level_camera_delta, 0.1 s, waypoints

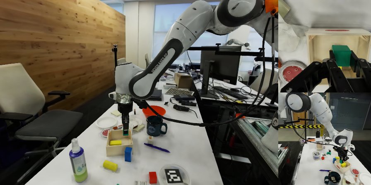R -65 421 603, 0 100 1, 14 1 -99, 30. Camera 523, 0 33 94, 100 -1 0

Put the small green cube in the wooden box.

R490538500500500500470
